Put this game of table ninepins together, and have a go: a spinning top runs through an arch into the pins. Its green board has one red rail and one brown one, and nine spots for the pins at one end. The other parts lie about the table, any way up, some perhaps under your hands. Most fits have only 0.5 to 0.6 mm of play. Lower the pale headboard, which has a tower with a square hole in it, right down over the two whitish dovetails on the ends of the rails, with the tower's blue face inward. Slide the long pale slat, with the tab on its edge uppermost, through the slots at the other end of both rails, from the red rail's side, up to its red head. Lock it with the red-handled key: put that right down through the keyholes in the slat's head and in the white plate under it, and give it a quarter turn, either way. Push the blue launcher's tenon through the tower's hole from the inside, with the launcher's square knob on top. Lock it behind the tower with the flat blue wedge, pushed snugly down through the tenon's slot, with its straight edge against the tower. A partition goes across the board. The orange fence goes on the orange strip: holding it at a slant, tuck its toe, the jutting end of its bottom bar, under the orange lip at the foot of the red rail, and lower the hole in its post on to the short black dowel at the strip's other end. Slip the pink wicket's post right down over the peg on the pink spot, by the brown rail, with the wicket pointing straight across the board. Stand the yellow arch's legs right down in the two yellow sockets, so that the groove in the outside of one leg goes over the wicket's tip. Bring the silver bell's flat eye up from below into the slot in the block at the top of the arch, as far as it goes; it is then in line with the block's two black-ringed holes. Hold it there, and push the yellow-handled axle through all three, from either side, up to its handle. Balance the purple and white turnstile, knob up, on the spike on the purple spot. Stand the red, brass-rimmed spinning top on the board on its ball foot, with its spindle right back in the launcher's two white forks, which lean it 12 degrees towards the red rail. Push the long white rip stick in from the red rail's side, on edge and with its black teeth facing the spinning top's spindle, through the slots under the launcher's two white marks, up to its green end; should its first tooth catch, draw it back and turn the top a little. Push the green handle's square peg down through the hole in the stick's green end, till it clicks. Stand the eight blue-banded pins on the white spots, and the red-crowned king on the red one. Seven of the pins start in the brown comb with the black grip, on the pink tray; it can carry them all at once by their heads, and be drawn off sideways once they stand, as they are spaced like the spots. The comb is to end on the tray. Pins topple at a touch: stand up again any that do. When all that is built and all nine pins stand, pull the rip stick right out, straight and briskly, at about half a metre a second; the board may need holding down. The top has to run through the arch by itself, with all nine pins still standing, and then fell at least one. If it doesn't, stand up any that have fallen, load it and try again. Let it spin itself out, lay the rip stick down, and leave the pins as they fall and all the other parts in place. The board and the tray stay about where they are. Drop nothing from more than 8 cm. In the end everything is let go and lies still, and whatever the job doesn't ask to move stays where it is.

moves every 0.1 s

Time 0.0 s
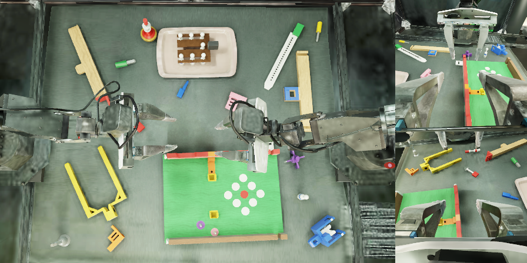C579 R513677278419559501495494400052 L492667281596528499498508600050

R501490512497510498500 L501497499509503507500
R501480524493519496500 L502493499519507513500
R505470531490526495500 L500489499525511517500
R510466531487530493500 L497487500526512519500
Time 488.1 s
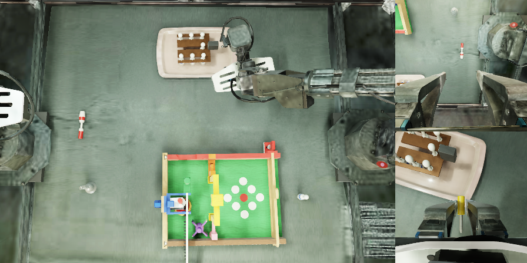C579 R525703328484587547406501467011 L426634279499600500600501500044

R480499473501493500490
R480500471501493500490
R476501464501492501490
R481500472500493501490
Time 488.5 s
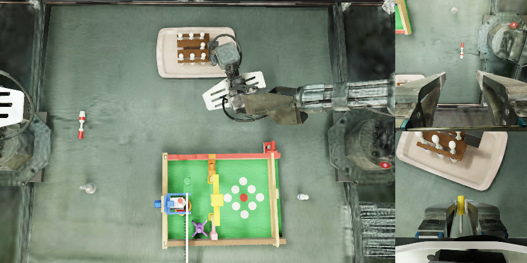C579 R519704318481586546408501460011 L426634279499600500600501500044

R483501472501493501490
R483503469501493501490
R482503465501493500490
R486501472501494500490
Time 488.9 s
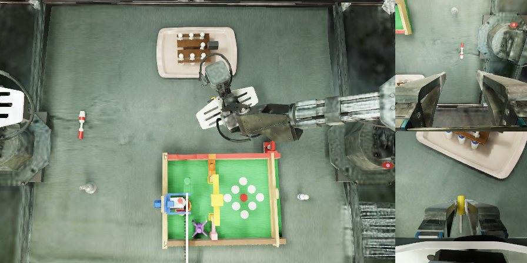C579 R514706308478586545411501454011 L426634279499600500600501500044

R488503478501495501490
R490505481501496501490
R490505482501496501490
R491504483500496501490
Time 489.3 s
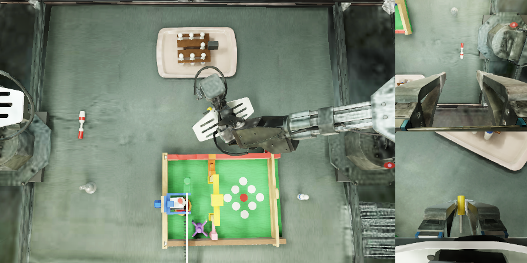C579 R512708303476586545413502451011 L426634279499600500600501500044

R494505490
R496506494
R498506497
R499507497
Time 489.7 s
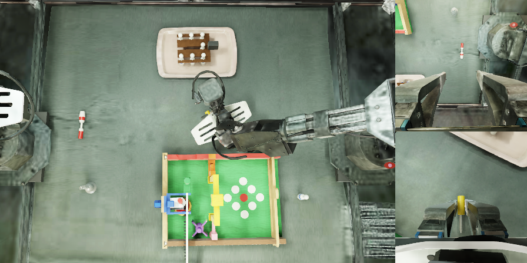C579 R511710301475586544413501450011 L426634279499600500600501500044

R501508497
R502508497
R503507497
R504504497
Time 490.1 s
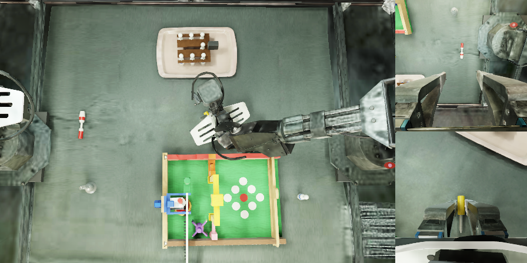C579 R510712301474586545413500450011 L426634279499600500600501500044

R504503497
R504502497
R504502497
R504502497
R502501497
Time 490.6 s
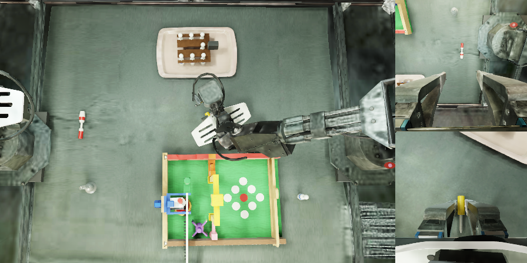C579 R511713301474586545414501449011 L426634279499600500600501500044

R501500498
hold
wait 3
R500500500500500499490
R500501500
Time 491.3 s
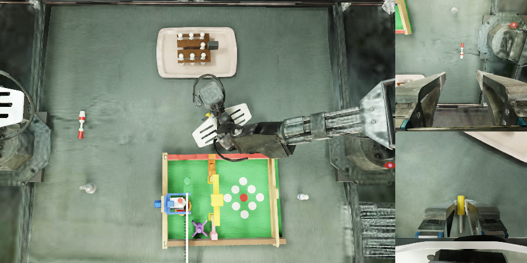C579 R511713300475586544414501449011 L426634279499600500600501500044

R499502500
R499503500
R499504500
R499505501
R499506500
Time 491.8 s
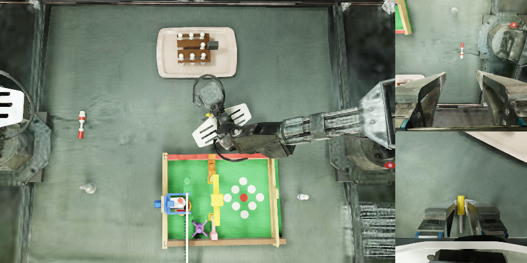C579 R511714300475586545414501449011 L426634279499600500600501500044

R499507500
R499506500
R500500500
R500500500500500500490
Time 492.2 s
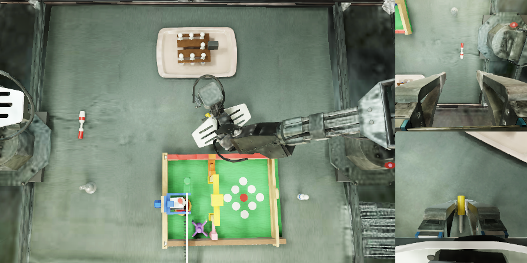C579 R511714300474586545414501449011 L426634279499600500600501500044

R500499500
hold
R500500500500500500514
R500500500500500500514
R500500500500500500510
hold
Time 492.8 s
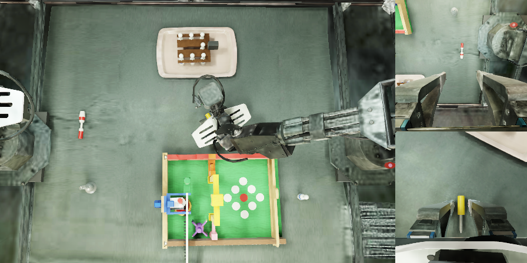C579 R511714300474586545414501449023 L426634279499600500600501500044

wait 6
R498486498500500501500 L509502498499500500491
R496471495500500503500 L517505497497500500491
R494463493500500504500 L522505497496499500494
R498460496499504504500 L528507498495498499500
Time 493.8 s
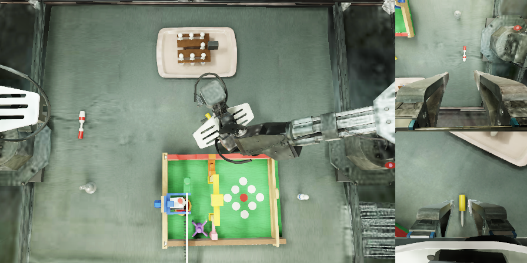C579 R511706299473585545414499449023 L432636278498600496600502501036

R503458499499507503500 L534509497493499499500
R507456502499509503500 L538511497492499499500
R503470501499506502500 L526507498495499499500
R505471502498507502500 L525507499495498499500
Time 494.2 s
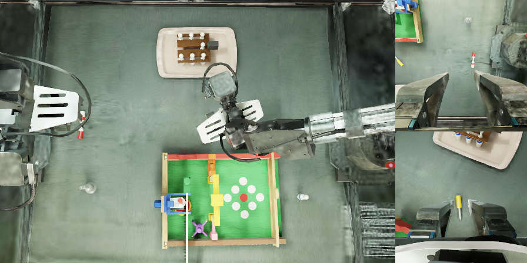C579 R515694299476585546410497457023 L442640277498599489600502502035

R509467502496509501500 L529509499494498498500
R513460504496512502500 L535512500493497498500
R508470505497509502500 L526508500495498498500
R511471503496509501500 L526509501494498498500
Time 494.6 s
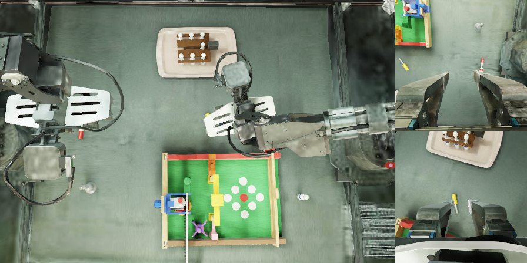C579 R520683299480587545405495468023 L452645277498598482600503504035

R514468500495510501500 L530510502493498497500
R518463499494511501500 L535514503492496497500
R511472500496507501500 L525508502495497497500
R513474499495507501500 L525509503495497497500
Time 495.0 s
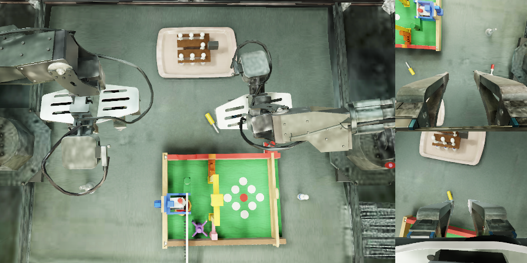C579 R526673298485590541403493478023 L462650278499597475600502507035

R517472496494507500500 L528511504494497497500
R521466495493509500500 L533515506493495497500
R514475497495506500500 L524508505495496497500
R515477495494505500500 L523509506494496496500
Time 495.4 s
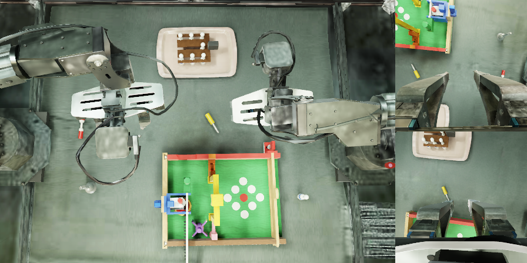C579 R533665296488592536401493486023 L471656280501595469599503511035

R518475493493506500500 L526512507494496496500
R522470492492507500500 L531516509493494496500
R515478495494505500500 L523509507495496496500
R516479493494504500500 L522509508495496496500
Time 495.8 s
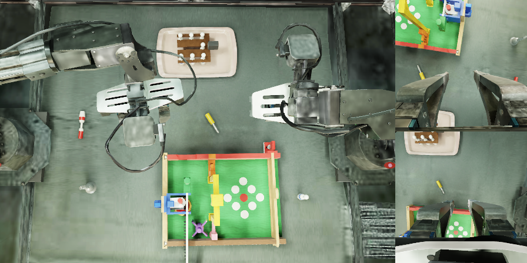C579 R541656292491595529400493493023 L480664282504592462599502516035

R519477491493504500500 L525512509495495496500
R524473489492504499500 L529516511494493496500
R516480493494503499500 L521509509496495496500
R516482492494502499500 L521509510496495495500
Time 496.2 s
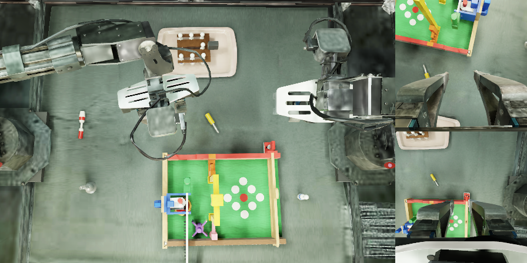C579 R550648289493598521400493498023 L488671285508590457598502522035

R520480490493502499500 L523512511495494495500
R525476488492502499500 L527517514494493495500
R517482492494501499500 L520509511496495496500
R517483491494500499500 L519510512496494496500
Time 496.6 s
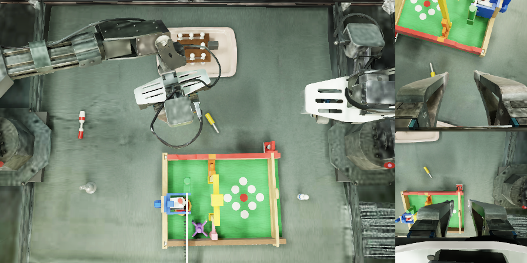C579 R559641285494599513400494500023 L495679289512587452596502528035

R521482489493500498500 L521513513496493496500
R526478487492500498500 L525519517495492495500
R516485492494500498500 L518508513497494495500
R512491493495499497500 L517509513497494496500
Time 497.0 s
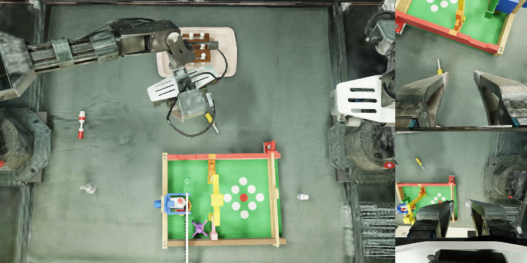C579 R568635281495600506400495500023 L501688294517584449594502535035

R513493492495499496500 L519514514497493496500
R516492490494499495500 L521520517496492496500
R509494494496499496500 L520521518496491495500
R501497498498500498500 L518518517497492495500
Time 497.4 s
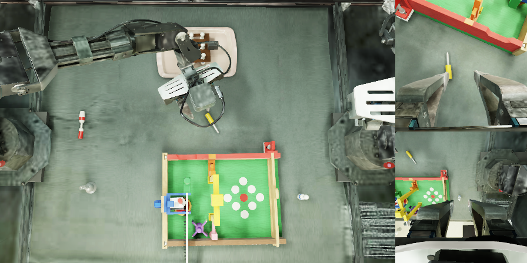C579 R574633279499600501400499498023 L507699298523581447590503543035

R496499500 L516513514498493496500
R494499501 L514507512499494496500
R494500501 L511504507500496496500
R493500501 L509501503500498496500
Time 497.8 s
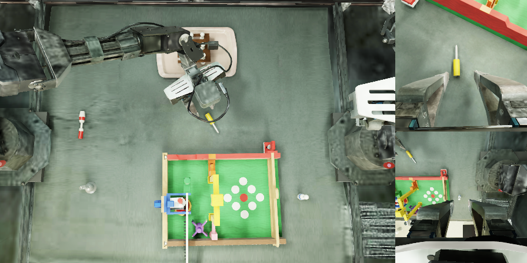C579 R574633279499600501400499499023 L510706301526580446588503548035

R494500500 L507499500500499496500
R496500500 L506498500500499497500
L505496499500499497500
L504496498
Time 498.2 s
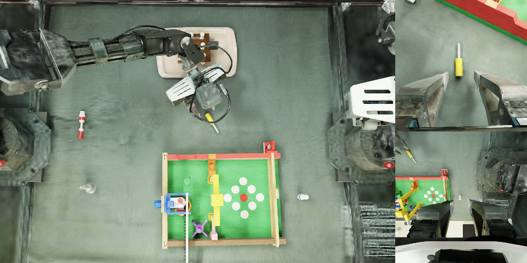C579 R573633279500600500400500499023 L511709301528580446587503549035

L505496497
L504497497
L503494497
L502492497
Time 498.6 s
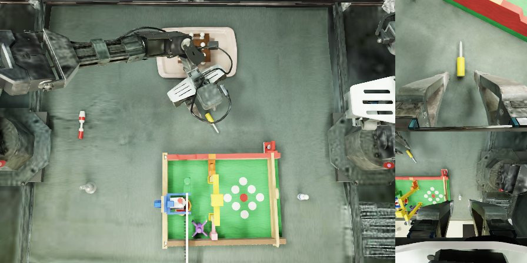C579 R573633279500600500400500499023 L511711302528580447587503550035

L502491497
L502491497
L502490497
L502489497
L501490497
L501491498
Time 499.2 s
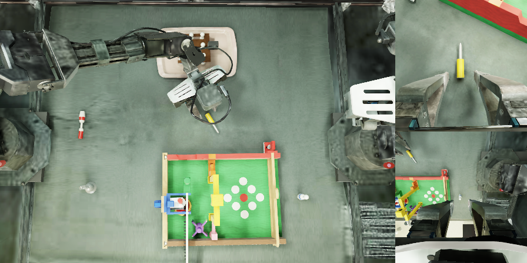C579 R573633279500600500400500499023 L512710301529579446587502550035

L501492499
L501496500
hold
hold
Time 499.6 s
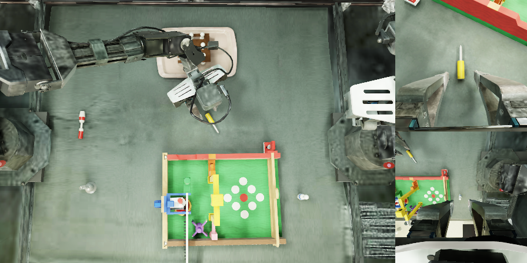C579 R573633279500600500400500499023 L512709301529579446587501549035

hold
L500504498
L500508497500499500500
L500508497
L500510498
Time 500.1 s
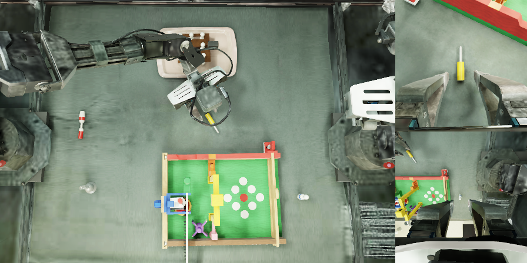C579 R573633279500600500400500499023 L512710300530579447587500550035

L501511498
L500512498
L499515497
L500516498
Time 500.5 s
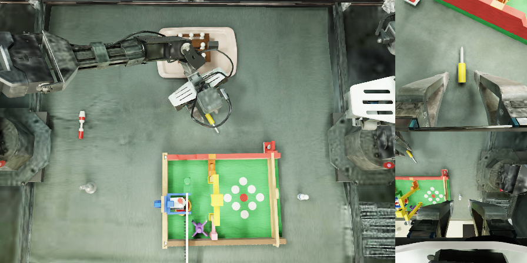C579 R573633279500600500400500499023 L513712299531579447586499550035

L500516498
L499513499
L499510500
L499509500
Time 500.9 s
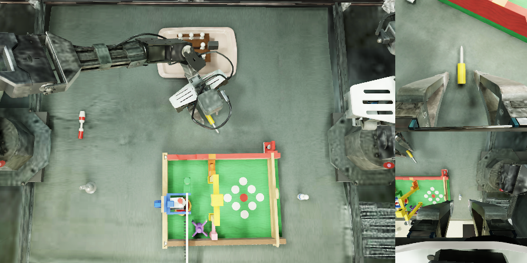C579 R573633279500600500400500499023 L513713299531579447586500550035

L499508500
L499508500
L499508500
L499505500
L500503501
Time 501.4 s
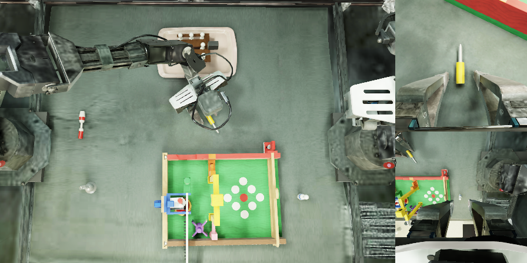C579 R573633279500600500400500499023 L513715299530579447586501550035

hold
hold
L500501501500500500464
L500501501500500500464
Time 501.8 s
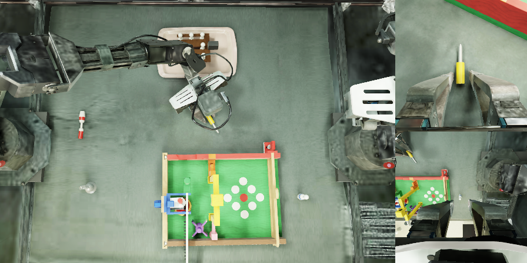C579 R573633279500600500400500499023 L513715299530579447586501550016

L500500501501500500479
L500500500501500500490
L500500501501500500490
L500500501500500500490
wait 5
R503493504500502506520 L504478501501500498490
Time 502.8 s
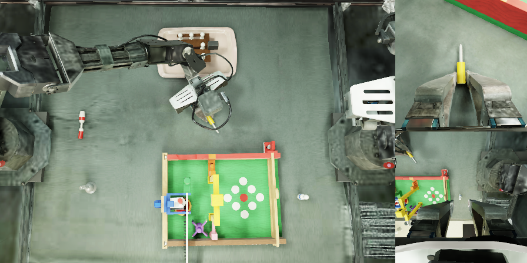C579 R573633279499600500400499499027 L513715299530579447587501550010

R507487507500505511520 L508457501502501496490
R487489517501509512511 L504440489502505496490
R464495525502511509500 L499432478503510496490
R450502533504512506500 L492433467503514498490
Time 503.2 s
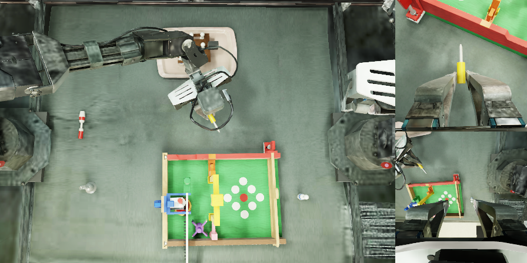C579 R567630285487599503401487510042 L513699295527580447590498544010

R447504537506511506500 L488434462504516499490
R449505540507510506500 L483436463505516499490
R450506542508509506500 L479437464505515499490
R453506544509508507500 L475439467506515500490
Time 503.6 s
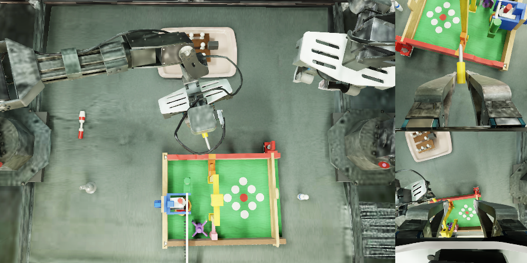C579 R548633298482598512404480519042 L506680283516584448597497525010

R454507544511507507500 L472440468507515500490
R455506546512505507500 L468442470507515500490
R456505547513504507500 L465442471508514500490
R457505548514503507500 L462446475508513501490
